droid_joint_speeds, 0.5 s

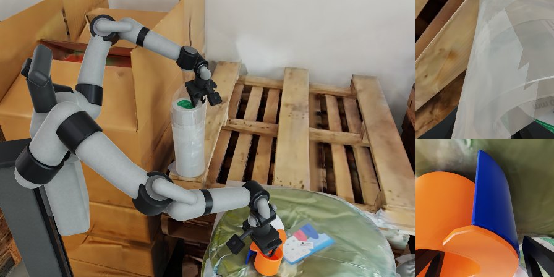R joints -49 29 -46 -59 -123 -61 3, 536 -256 84, 22 5 -97, -24 97 0, 69. L joints 29 151 60 -112 50 50 -76, 467 285 298, -10 23 -97, -95 -32 2, 37. Camera 160 -998 1053, 21 79 -57, 97 -26 0

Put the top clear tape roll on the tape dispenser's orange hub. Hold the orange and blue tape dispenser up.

[0.00, 0.01, 0.00, -0.01, 0.01, 0.01, -0.01, 0.68, 0.01, 0.01, 0.01, 0.01, -0.01, 0.00, -0.02, 1.00]
